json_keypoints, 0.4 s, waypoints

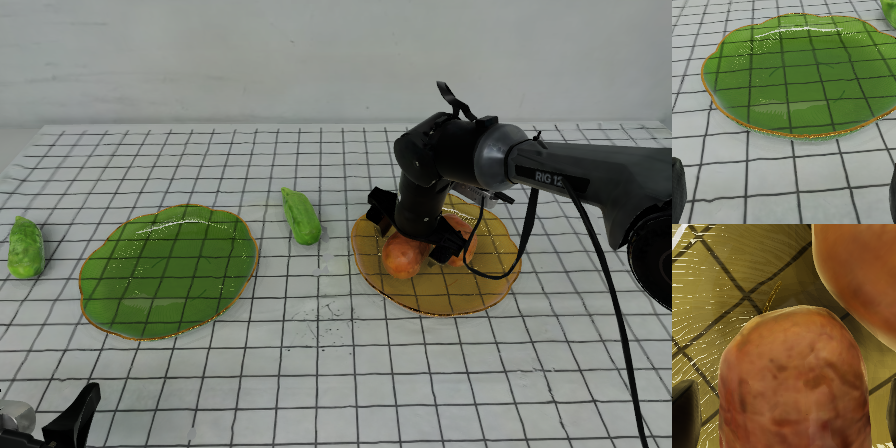R 432 -95 41, 26 -5 -96, -62 -78 -13, 78. L 173 286 130, 92 -5 -39, -8 -100 -6, 86. Camera 13 20 503, 71 -1 -71, -2 -100 0
{"right": {"points": [400.3, -89.2, 156.9, 462.2, -57.2, 47.6, 401.9, -133.5, 35.1]}, "left": {"points": [63.0, 292.7, 176.6, 169.0, 233.8, 126.9, 177.5, 339.0, 132.8]}}

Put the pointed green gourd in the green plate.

{"right": {"points": [367.0, -134.0, 234.9, 439.8, -97.1, 128.0, 359.5, -186.7, 111.4]}, "left": {"points": [128.1, 307.4, 218.5, 213.7, 262.4, 130.6, 208.4, 365.8, 133.6]}}
